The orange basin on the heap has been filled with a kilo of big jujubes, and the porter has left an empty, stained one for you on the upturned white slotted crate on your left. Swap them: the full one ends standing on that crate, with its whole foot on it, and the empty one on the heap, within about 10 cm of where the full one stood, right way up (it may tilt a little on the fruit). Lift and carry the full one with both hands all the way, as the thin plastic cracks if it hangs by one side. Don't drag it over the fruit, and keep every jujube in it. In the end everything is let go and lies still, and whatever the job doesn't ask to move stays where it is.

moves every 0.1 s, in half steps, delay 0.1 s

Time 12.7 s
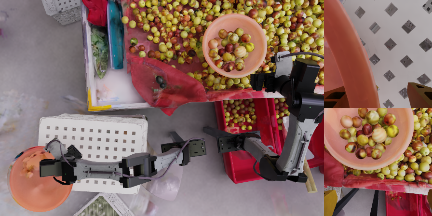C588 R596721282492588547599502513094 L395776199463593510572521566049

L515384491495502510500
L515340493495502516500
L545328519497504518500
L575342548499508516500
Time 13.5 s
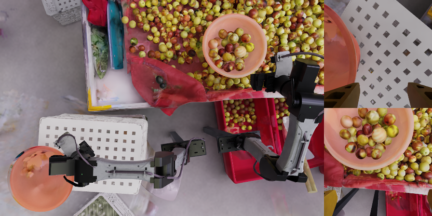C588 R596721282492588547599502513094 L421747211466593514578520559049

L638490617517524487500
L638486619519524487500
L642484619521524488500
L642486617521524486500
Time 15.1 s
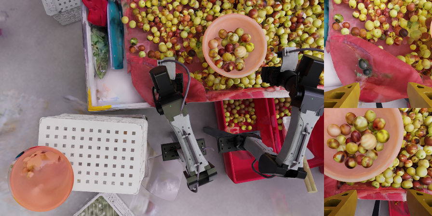C588 R607731291491586551600509502050 L514744288517584551598480501049

R542584561507516539500 L634512608505510482500
R533586563509518541500 L628510612507506486500
R520582560505514534500 L603520598505500490500
R508578553502510528500 L578532586500494494500
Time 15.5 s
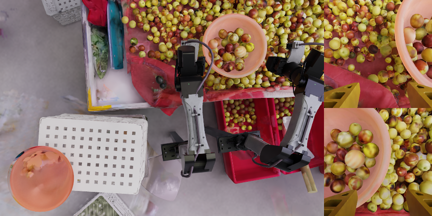C588 R616746302484581556597524493050 L537748305529581552595472491049

R495560542501506520500 L543534565500492498500
R490546531501504514500 L526532552502492500500
R489524517501502510500 L512514533502494502500
R491510507501500508500 L507504519
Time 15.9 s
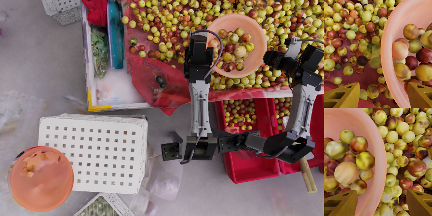C588 R617755308481580557595530490050 L542755313529581551595470493049

R490502505502500506500 L505498514
R492500505 L505494512
R492502503 L507494513
R490502503 L507494513
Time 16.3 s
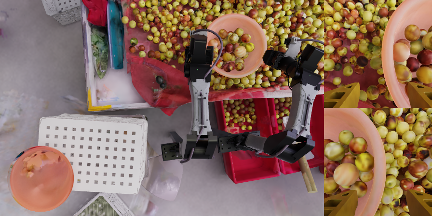C588 R617755308481580557595530489050 L542755313528581551595470494049

R492502503 L505494510
R494500502 L501494508
R494500502 L500496506
R496500502
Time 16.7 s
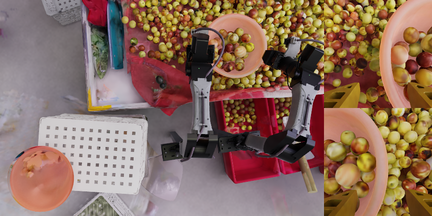C588 R616755308479579558594532489050 L543755314528581552596471494049

hold
hold
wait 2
R497516514 L507516511
R494530526 L512532521
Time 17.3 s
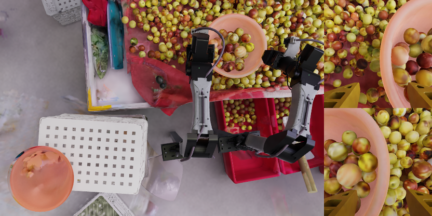C588 R615755309479578558594532490050 L543755315528580553596471494049

R489554537 L519558536
R489570545 L521574540498498498500
R491570543 L519578538
R495564536494504498500 L516574527494498500500
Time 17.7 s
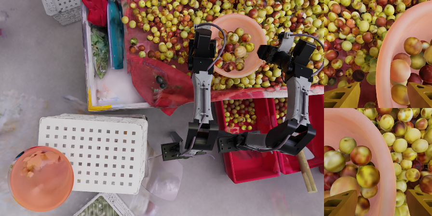C588 R612765318477578559594534493050 L547763324529578555595471492049

R500546526496504496495 L513562515492498499495
R503532520496504496495 L509548511494498500495
R505520508496504496491 L504526504496498500490
R510510505496506496493 L500512500498500500493
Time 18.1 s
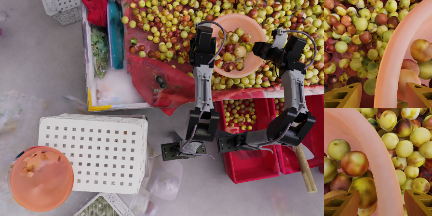C588 R611772321476579557594534492042 L549771326529580553595470494041

R512502503498504494488 L498506500500500500488
R512500503500504494491 L498504500500500500491
R510500503500504494488 L498504498500500502488
R510500503500504494492 L498506498498500502492
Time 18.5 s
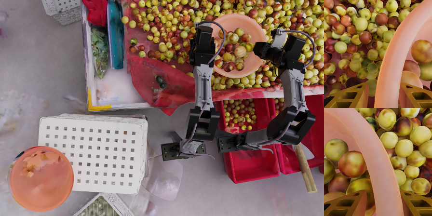C588 R611772322477579558594533492026 L549771327529580553595470494026

R508502501498502496474 L498506498498500502474
R506500500498502498477 L496506500500500500477
R502498500500498496481 L494504500500498502480
R502494500500498496482 L496502498498500502480
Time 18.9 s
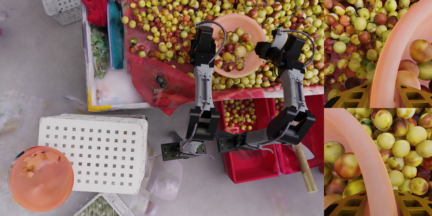C588 R612772322479579557594533489019 L550771326529580553595470493020

R502484500500498498482 L498490498498500502480
R502472500 L498478500
R502440502 L498448500
R504412506504498496490 L498420504
R505384512510498497490 L497392510508498501490
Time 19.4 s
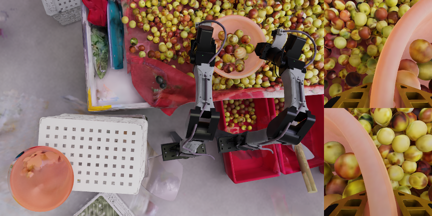C588 R611771319478583551593533486019 L549770323528584546595470496020

R506362525518498495490 L500370522516500499490
R507354535525498494490 L502364530524500498490
R507360535527498494490 L502370532526500498490
R506388527525498494490 L500398524522500498490
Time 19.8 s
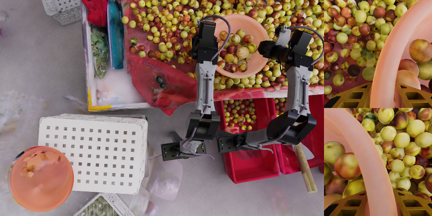C588 R612761319478584549594533486019 L550760324528585545595470496020

R505412518522498496490 L499420518520500499490
R505424516520498495490 L501432518518500499490
R505426516520500495490 L501436516518500499490
R505426516520498495490 L501434518518500499490
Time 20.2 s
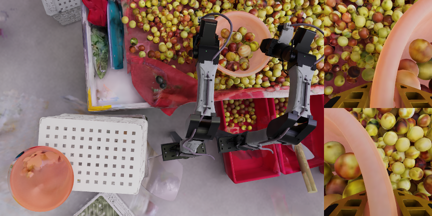C588 R611759320478584549593533486019 L550758324528585545596471496020

R505426518523498494490 L499436518520500497490
R505432514520498495490 L499442514518500499490
R504448506514500495490 L500456506512500499490
R500456504512498497490 L498464502510498501490
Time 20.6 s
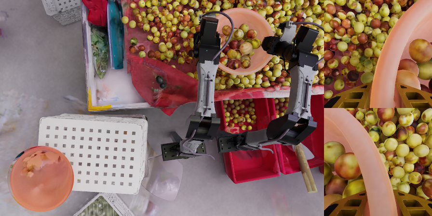C588 R612755322479582553594532487019 L550754326529582549595470494020

R500464502510498497490 L498470500508498501490
R498476502508498499490 L496480500
R498490502 L494492500
L496502500
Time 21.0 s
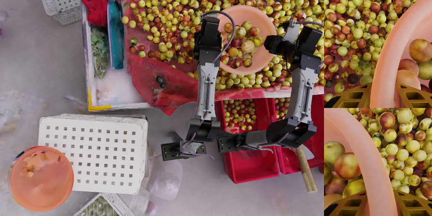C588 R612750322480580557594532488019 L551750326530580552595469492020

L496506500
L496506500
L496506500
L496506500
L496506500
L496506500
L494506500
L494506500
L496506500
R488492497 L486494497
R476482494 L476482494500500500490
R451478490 L451478488
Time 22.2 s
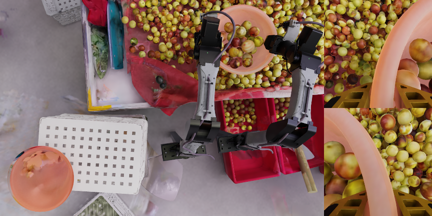C588 R612750322479580557594532489019 L550749326529580552595470493020

R427474485 L427476485
R405476477502498498490 L406478475504498498490
R394486468502498498490 L394488464502498498490
R385506459498494498490 L384510445498494498490
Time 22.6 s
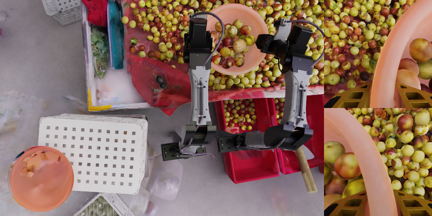C588 R597744321477577560594533494019 L535743323527578556595471495020

R379524457492490497490 L378528435494490498490
R379532457492486497490 L379536425494486498490
R383530459494484498490 L386532421496482498490
R387524458496480496490 L390528416498480496490
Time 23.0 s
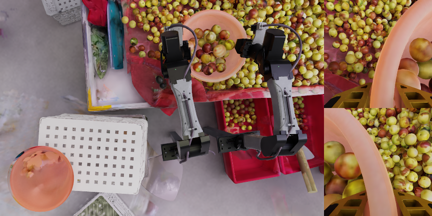C588 R575746317470577556594534505019 L513744312520579558596471507020

R389520458498480496490 L394524414500480496490
R389520456498480496490 L398526412500480496490
R391524452498480496490 L401528408500480496490
R394526448496480496490 L405530405500480496490
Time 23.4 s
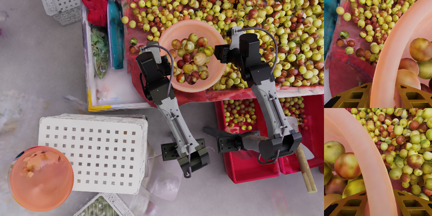C588 R553747311460575552592534521019 L493744296509578562594472521020

R394526446496480494490 L409530403500480496490
R394528442496478494490 L411530399498478494490
R392532440494478494490 L411532397498478496490
R390538438492476493490 L414536391496476494490
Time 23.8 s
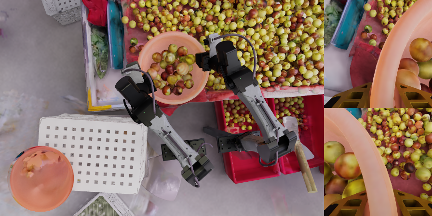C588 R534746303452574548587534535019 L477744279499576565589471534020

R388542436492476493490 L414540389494476494490
R387542433492474493490 L416540385496474494490
R387536433495472492490 L418536386498474494490
R387530431497472492490 L425532382501472492490
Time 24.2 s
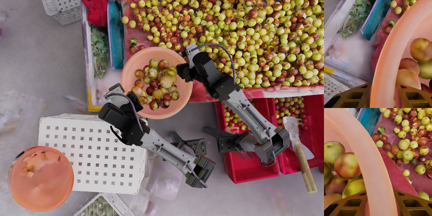C588 R515749291446575538581535548019 L462747258489578562583472549020

R387524431499472492490 L427526382502472494490
R389526428499472492490 L431526383502472494490
R391526426499472492490 L432528383505474492490
R393528422499472492490 L436530383505474492490
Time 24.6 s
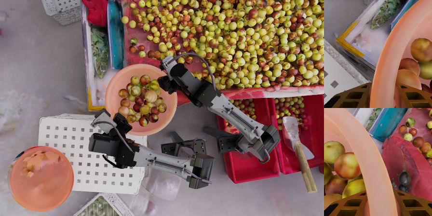C588 R496751278439575527570535562019 L450748236476578558572474565020

R392526418501472492490 L436526383507476492490
R394520416500472494490 L441520381508476495490
R392518414502472494490 L443514379508474497490
R397518406502474494490 L445516380510476499490
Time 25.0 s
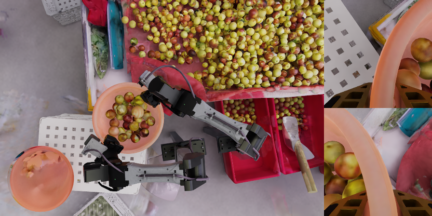C588 R478753263437576515558534574019 L441751213467579552558473577021

R401520402502476496490 L445516378510478499490
R410524393502482496490 L445522380510484499490
R418528388502486494490 L443526381510490499490
R433544397502494494490 L445542398512498501490
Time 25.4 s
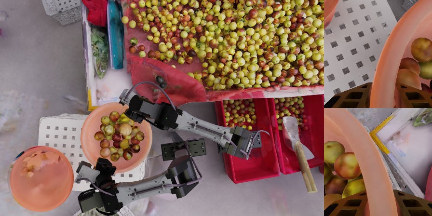C588 R463756244435576505546535581019 L433753189461580546545473585021

R445558408504500494490 L448554412512502503490
R466570441504504494490 L460566449512506503490
R480578466504506496490 L470572478512508505490
R497572490502508494490 L482564499512510503490
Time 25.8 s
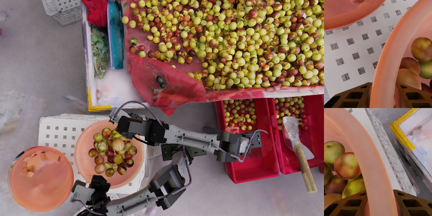C588 R455763231434575502543535583019 L428760175458579544542474587021

R508568501503508492490 L491564511512510501490
R512564503503506488490 L499566516512510497490
R512564503503506488490 L499564516512508497490
R512562503503506490490 L499560514512508499490
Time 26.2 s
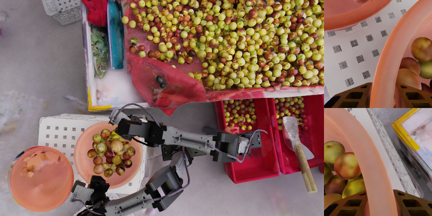C588 R454767231433575503543535583019 L427765174458579545543473586021

R512562503503506490490 L499560514512508499490
R512554503503506490490 L499552516512508497490
R512548501501506488490 L501546516510508497490
R512544503501506490490 L501538514510508499490
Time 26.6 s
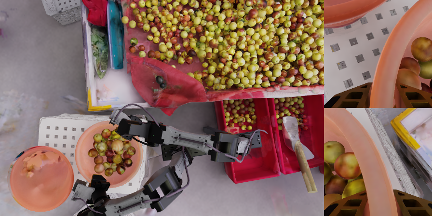C588 R454770231433574504543535583019 L427767174458579545543473586021

R512542503501504490490 L501538514510508499490
R512540503501504490490 L501536514510508499490
R512540503501506490490 L501536516510508499490
R512536503501506490490 L499530514510508499490
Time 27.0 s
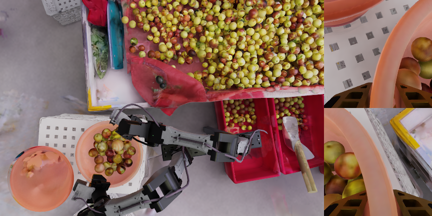C588 R455772231434575505544533583019 L427770175459579546543472586021

R508526503500504494490 L499516512508506501490
R506518502 L499504510508504503490
R506518500 L499504510508504501490
R506518500 L499504510508504501490
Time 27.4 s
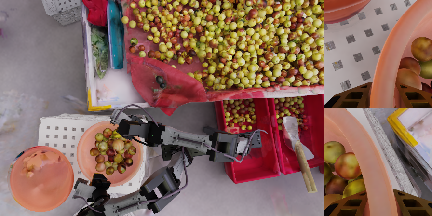C588 R455772231435576505545533583019 L427772175460579547545472585021

R506518500 L499504510508502501490
R506518500 L501504508506500498490
R506516500 L501502508506498498490
R506516500 L502502506506498496490
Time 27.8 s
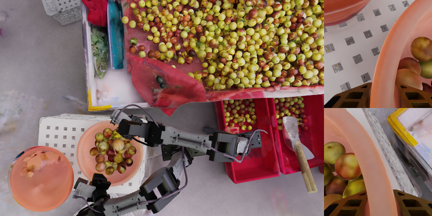C588 R455772231435576505545533583019 L426772175460578548547472584020

R506516500 L502502506506498496490
R506516500 L502502506506498498490
R506516500 L502502504504496498490
R506514500 L502502504504496496490
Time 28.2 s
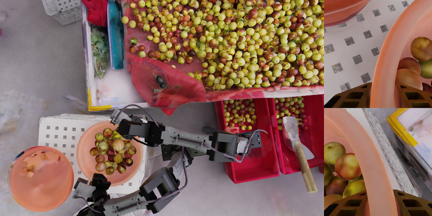C588 R455773231435575505545533583019 L426772175460578548547472584020

R506514500 L502502504504496496490
R506514500 L502502504504496496490
R506514500 L502502504504498496490
R506514500 L502500504
R506514500 L502500504
R506514500
R506514500
R506514500500500494532 L502500504504498498530
R506514500500500494532 L502500504504498498530
R504512500498500496523 L502500500500500498523
R502508498 L504494496492504503500
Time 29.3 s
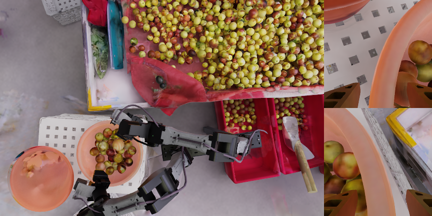C588 R455773231435576506544531584050 L426773176460576551543466584049

R502508498494504498500 L502494494490506503500
R502508498494504498500 L502494494490506505500
R506484498 L505478492490506505500
R510460499 L507462488492504503500
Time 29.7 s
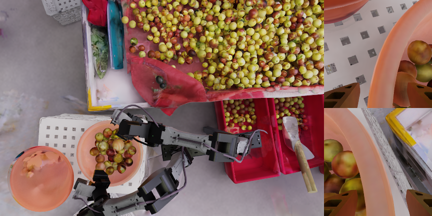C588 R456774231437577506546531584050 L427773176461576552544466583049

R514410501 L507430482492502503500
R514358503499502510500 L500400474489500509500
R538316525503506518500 L492398471489482513500
R565294545504508524500 L492410469489466513500
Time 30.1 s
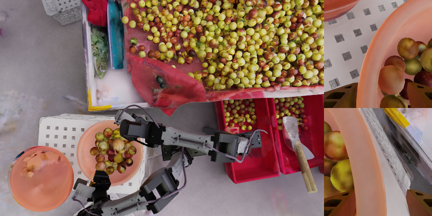C588 R464770230446584504549527583050 L428765176463577552544466583049

R595316567506514523500 L494426475495450508500
R620358589505520514500 L496448476500442502500
R641414595506524502500 L499472480504438494500
R646450591504526496500 L497484480507434490500
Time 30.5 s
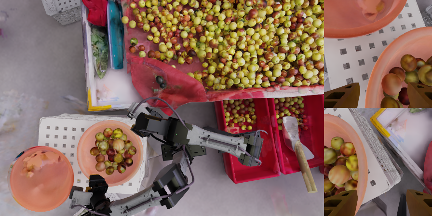C588 R482747242443581512557528577050 L426755173447575539526470592049

R648460589506526496500 L492486479505434492500
R648456589506526496500 L490484479505434492500
R650452589508526499500 L488488477504432494500
R650452589510526499500 L486490475504430494500
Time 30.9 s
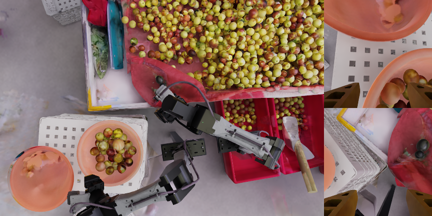C588 R507744257452585522571523567050 L423753171439576524498468595049

R652458582510524497500 L488494473504430494500
R653460576510524495500 L486494471502430496500
R656464564508522495500 L486494467500430498500
R658466558508520495500 L486494467500428498500
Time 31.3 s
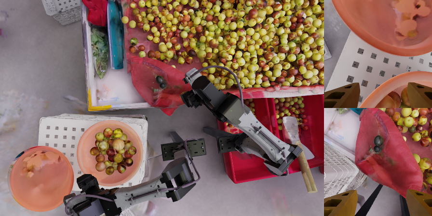C588 R534740271463587532583517552050 L420753170437577508471466589049

R659470546508520495500 L489496465500428498500
R660472538510518495500 L487496463498428500500
R661474524511516493500 L481498460498428502500
R661476518511516493500 L477498458498426502500
